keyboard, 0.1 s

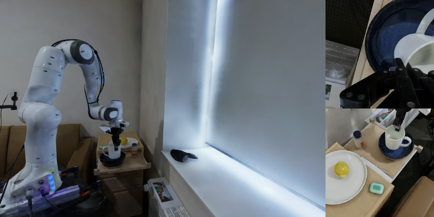R -320 439 1095, -2 100 4, -56 -4 83, 6. Camera 568, 0 13 99, 100 -2 0

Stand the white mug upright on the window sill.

> r14 x6
